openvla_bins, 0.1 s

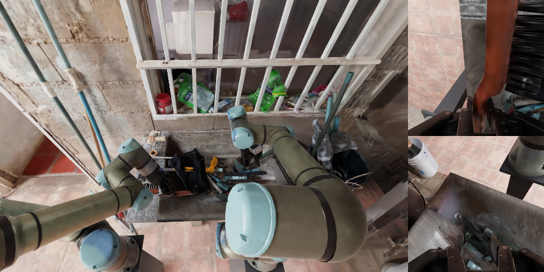R 244 149 891, 36 80 48, -84 50 -21, 42. L -140 265 839, 50 73 47, -2 -53 85, 21. Camera 1223, 1 -64 -77

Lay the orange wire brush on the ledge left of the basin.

109 132 139 119 120 113 122 114 132 129 128 128 127 0
